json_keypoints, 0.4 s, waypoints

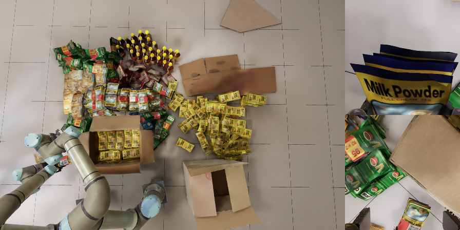R 506 280 376, -9 15 -98, -86 -51 1, 87. L 375 466 124, 6 -42 -91, 99 14 0, 77. Camera 424 -480 1550, 10 -2 -100, -21 -98 0
{"right": {"points": [517.3, 262.9, 494.0, 552.2, 307.8, 375.5, 459.8, 253.1, 376.2]}, "left": {"points": [368.7, 516.1, 232.8, 423.1, 472.6, 123.8, 327.5, 459.4, 124.1]}}

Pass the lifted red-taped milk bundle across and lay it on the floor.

{"right": {"points": [560.0, 153.7, 506.7, 583.4, 205.9, 388.3, 506.6, 130.5, 388.8]}, "left": {"points": [350.9, 518.2, 161.9, 382.8, 472.3, 52.0, 325.8, 467.5, 52.3]}}
